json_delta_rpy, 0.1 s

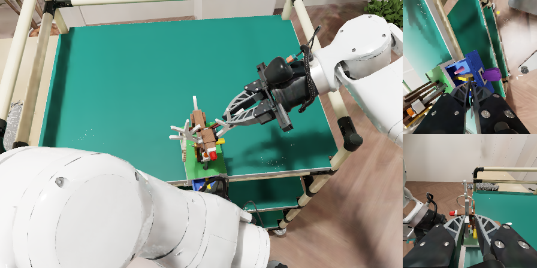R 511 -79 240, -12 86 -50, 99 13 -2, 19. L 434 -29 35, 61 11 -78, -76 36 -54, 2. Camera 179 6 746, 51 -5 -86, -9 -100 1

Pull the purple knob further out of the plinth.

{"right": {"grip": 0.21}, "left": {"position": {"x": 0.0, "y": 0.0, "z": 0.6}, "rotation": {"roll": 2.1, "pitch": 0.3, "yaw": -2.0}, "grip": 0.00}}
